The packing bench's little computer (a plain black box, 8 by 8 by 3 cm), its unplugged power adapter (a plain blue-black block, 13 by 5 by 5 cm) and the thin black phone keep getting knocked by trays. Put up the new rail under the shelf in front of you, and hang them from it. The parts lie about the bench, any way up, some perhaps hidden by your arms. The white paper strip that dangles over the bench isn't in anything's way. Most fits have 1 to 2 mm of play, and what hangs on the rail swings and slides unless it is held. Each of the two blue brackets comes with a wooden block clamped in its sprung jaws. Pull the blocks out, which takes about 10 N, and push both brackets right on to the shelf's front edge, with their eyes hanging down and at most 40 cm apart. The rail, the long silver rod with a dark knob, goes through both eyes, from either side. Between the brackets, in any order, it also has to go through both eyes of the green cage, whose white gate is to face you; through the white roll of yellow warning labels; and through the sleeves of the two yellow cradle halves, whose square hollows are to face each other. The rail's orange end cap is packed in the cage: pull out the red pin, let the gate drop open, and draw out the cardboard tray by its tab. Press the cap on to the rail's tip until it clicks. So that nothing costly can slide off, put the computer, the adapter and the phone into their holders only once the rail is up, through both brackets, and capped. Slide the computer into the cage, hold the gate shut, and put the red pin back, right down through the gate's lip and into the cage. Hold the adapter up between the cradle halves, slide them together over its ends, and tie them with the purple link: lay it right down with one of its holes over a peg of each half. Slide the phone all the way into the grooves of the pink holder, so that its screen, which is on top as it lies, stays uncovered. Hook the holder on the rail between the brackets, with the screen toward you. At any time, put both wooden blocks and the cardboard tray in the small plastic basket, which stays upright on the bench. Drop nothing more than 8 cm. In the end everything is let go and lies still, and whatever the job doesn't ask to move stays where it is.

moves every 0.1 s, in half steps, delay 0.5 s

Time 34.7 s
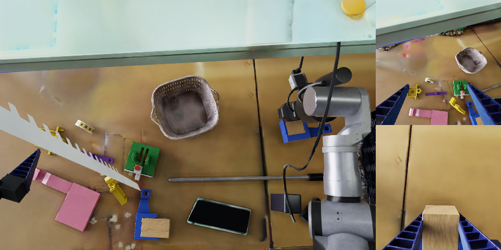C576 R582722312497597525599499516054e579651234 L422624273524561575596498472103e381593163

R461442492503506514490 L478574491511502501483
R477466495500504506490 L491546492
R475466496502504506490 L494546494504500499484
R465452491501506510490 L489558497509502501484
R460442492503506514490 L487576492508502497492
R477466495503504508490e518492496 L492546494
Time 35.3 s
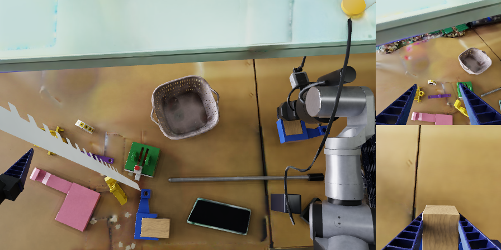C576 R578716311492596526599505512054e579652233 L419631274524557579596501471075e382595158

R473466496503504508490e520492497 L511544496499500492500
R467458490499508511490 L526556502500504487500
R455448492503508514490 L534568499499504484500
R451448497503508514490 L539558504496502480500
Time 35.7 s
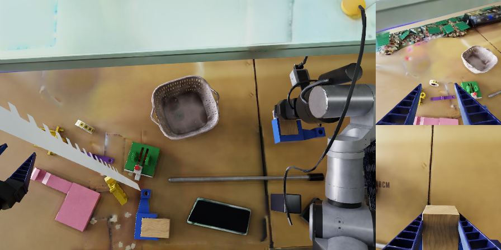C576 R571707309487596527599512508054e579652232 L416642273524552582595503469059e384598153

R445452499501508516490e510488505 L554550505492502477500
R443454500503508516490e518486503 L555542507492502477500
R448462503503508514490 L557536506492504477500
R438464504501510516490 L558532508491504478500
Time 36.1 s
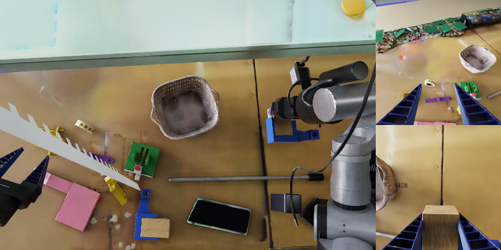C576 R564699307481594528598520502054e581652232 L419653273529549582595498468059e384601154

R438464504501510516490 L558530510491502478500
R437466506503508516490e505494503 L561528511491502480500
R435470507504510518490e511492501 L566524509491502478500
R439474508503510516490 L569522511491502478500
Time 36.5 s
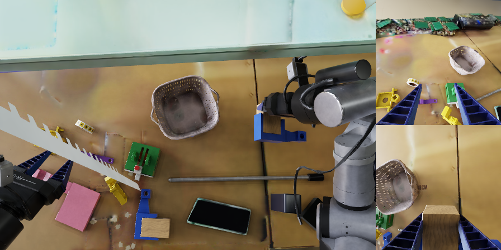C576 R553689307472591531595531495054e582650233 L429663274538547580593481468059e380609160

R463486502501504510490 L540512508496502489500
R461486503501506510490 L540506508497502491500
R447482505501510516490e506500498 L558510510493502485500
R434480505503510520490e505502496 L571508512492504484500
